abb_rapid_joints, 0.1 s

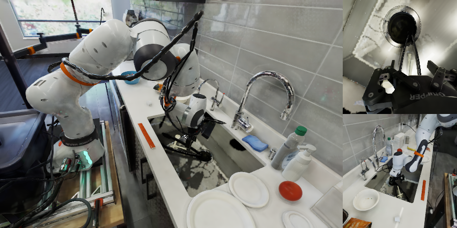R joints -30 51 24 -117 -52 157 -94, 539 5 60, 0 0 -100, -76 -64 0, 88. Camera 132 -616 787, 32 76 -57, 93 -36 5
MoveAbsJ [-29.5,50.9,24.5,-116.8,-52.2,157.5,-94.5], vmax, fine, tool0;
g_MoveTo 88.2;

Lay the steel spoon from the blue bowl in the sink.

MoveAbsJ [-29.6,50.4,24.5,-117.3,-52.3,157.5,-94.4], vmax, fine, tool0;
g_MoveTo 87.8;
